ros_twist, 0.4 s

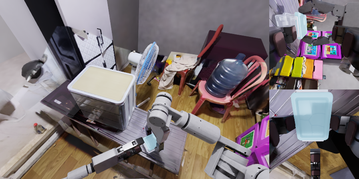R 402 -125 81, -1 0 -100, -92 -39 1, 80. L 355 -38 139, 43 -90 -10, 2 -10 99, 102. Base. Camera 62 1 942, 69 0 -73, -1 -100 0

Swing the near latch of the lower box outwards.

right_twist: {linear: {x: 0.003, y: 0.004, z: -0.004}, angular: {x: 0.00, y: 0.00, z: 0.00}}
right_gripper: {position: 0.030}
left_twist: {linear: {x: 0.000, y: 0.000, z: 0.000}, angular: {x: 0.00, y: 0.00, z: 0.00}}
left_gripper: {position: 0.102}
cmd_vel: {linear: {x: 0.000, y: 0.000}, angular: {z: 0.000}}
